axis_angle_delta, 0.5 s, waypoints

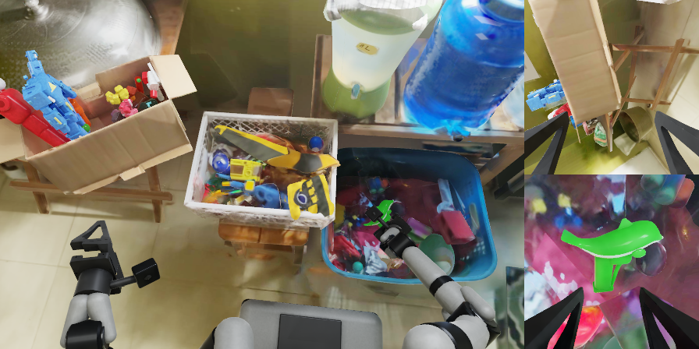R 472 -262 108, 48 -7 -88, 63 -67 40, 58. L 226 439 685, 85 25 -47, -49 2 -87, 89. Camera 79 67 1388, 40 9 -91, 9 -99 -6

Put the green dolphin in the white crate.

right position: 3.0 -0.2 -6.6; rotation: 0.12 -0.99 0.07 4.2; gripper: 5.8
left position: 0.0 0.0 0.0; rotation: -0.11 -0.79 -0.60 0.1; gripper: 8.9
